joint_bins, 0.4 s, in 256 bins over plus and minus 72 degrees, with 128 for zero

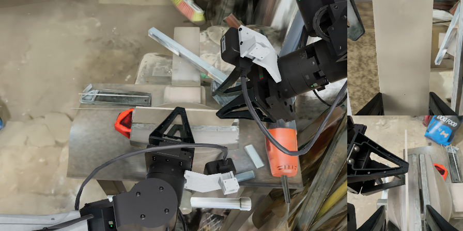R joints 25 108 118 -81 -49 -64, 304 -29 304, -12 77 -62, 99 14 -1, 38. L joints -66 86 41 44 -64 89, 285 38 254, 100 -4 -1, -1 1 -100, 44. Camera 3 -2 716, 54 9 -84, 17 -98 0

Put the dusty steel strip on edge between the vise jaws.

131 126 116 141 129 133 89 128 128 128 128 128 128 101
